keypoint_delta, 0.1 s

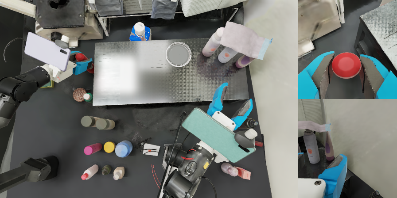R 262 558 98, 60 26 76, 78 0 -62, 74. L -277 728 283, 28 75 59, 90 1 -44, 42. Camera 855, -1 99 15, 100 1 0

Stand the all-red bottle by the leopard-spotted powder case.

R500500500497500503504500497 L500492500494496508510497499
